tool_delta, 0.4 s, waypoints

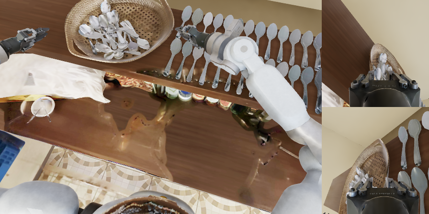R 73 600 617, -53 43 73, 60 80 -3, 32. L -449 603 620, 47 34 81, 61 -79 -3, 31. Camera 1050, 0 90 44, 100 0 0

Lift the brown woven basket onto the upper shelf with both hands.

R499474475504502500501 L507518474497502500501
